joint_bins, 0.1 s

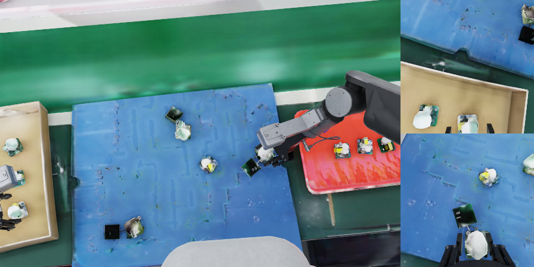R joints 82 56 -114 -92 35 0 52, 353 -139 62, -15 54 -83, 96 26 0, 36. L joints -83 96 113 -88 -25 -2 -59, 284 473 58, 11 -33 -94, -94 -34 1, 58. Camera 93 47 1085, 31 -3 -95, -10 -99 0

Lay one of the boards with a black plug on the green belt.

129 127 130 130 133 134 127 0 125 134 124 120 129 132 123 255
